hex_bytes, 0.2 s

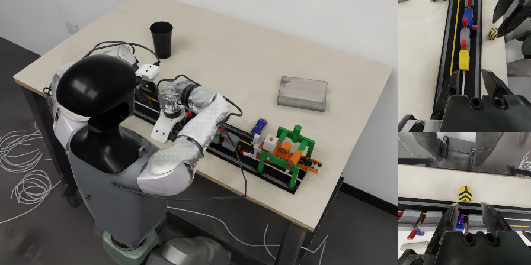R -68 874 804, 2 99 11, -90 -3 43, 41. L -140 846 923, 54 80 -26, -48 4 -88, 40. Camera 923, 0 73 68, 100 0 0

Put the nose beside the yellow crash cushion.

8307E182F82E82E8758607AE8EA786830773755860
